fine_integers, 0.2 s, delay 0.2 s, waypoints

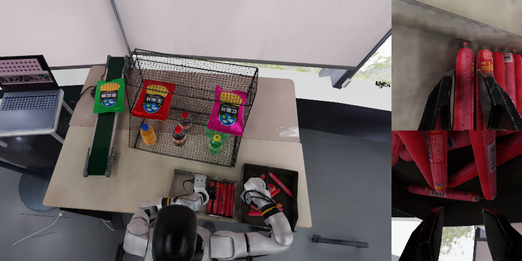R 252 -340 79, 29 -53 -80, 76 63 -14, 36. L 239 -113 19, 55 -43 -71, -9 -88 46, 21. Camera -10 -43 1113, 44 1 -90, 5 -100 1
25179,-34033,7856,10438,23618,-5222,3582,23891,-11281,1920,25317,693,7998,2110

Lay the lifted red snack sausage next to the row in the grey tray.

26989,-33505,6144,8521,24826,-4345,3634,23810,-11417,2171,25370,857,7994,1748
